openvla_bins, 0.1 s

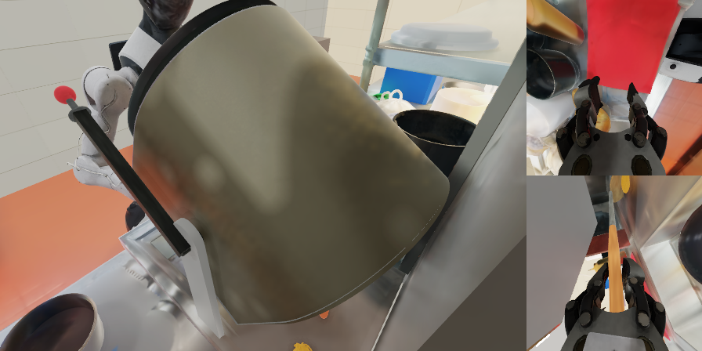R -75 113 840, 96 27 9, -26 66 71, 22. L 108 -267 1125, -3 99 16, -88 -10 47, 45. Camera 846, 0 -80 -60

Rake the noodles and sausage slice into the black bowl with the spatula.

117 125 131 128 128 128 0 128 128 128 128 128 128 97
